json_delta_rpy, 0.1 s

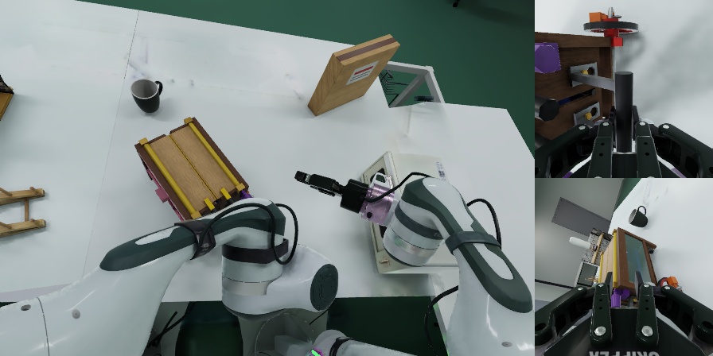R 448 -199 268, 44 85 -28, 26 -42 -87, 33. L 315 -52 161, 41 31 -85, -68 -52 -52, 19. Camera 150 11 868, 43 -18 -89, -2 -98 19

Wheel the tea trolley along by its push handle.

{"right": {"position": {"x": 0.0, "y": -0.2, "z": -0.4}, "grip": 0.38}, "left": {"position": {"x": -3.6, "y": -0.8, "z": 0.0}, "rotation": {"roll": 0.1, "pitch": 0.0, "yaw": -0.8}, "grip": 0.00}}
